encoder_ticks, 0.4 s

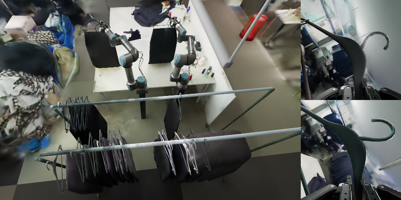R joints 79 -101 102 -183 -58 121, 579 -134 877, 94 35 2, 16 -48 86, 17. L joints 115 -80 86 -194 -82 120, 570 753 879, 83 53 15, 15 -47 87, 17. Camera -1265 346 2014, 50 -7 -86, -11 -99 2
2945,898,3209,-29,1388,3430,17,3356,1133,3028,-158,1111,3409,17

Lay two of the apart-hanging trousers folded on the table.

2900,716,3429,92,1430,3387,0,3423,1025,3265,-170,1041,3471,0
